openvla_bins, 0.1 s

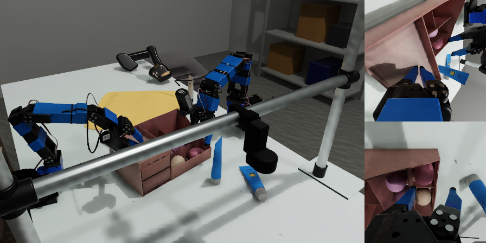R 47 46 856, -23 93 28, 66 36 -66, 49. L -107 52 778, 68 51 53, 68 -71 -19, 6. Camera 554, 0 -86 -51

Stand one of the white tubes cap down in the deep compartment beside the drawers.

127 115 132 122 144 139 111 128 128 128 128 128 128 12
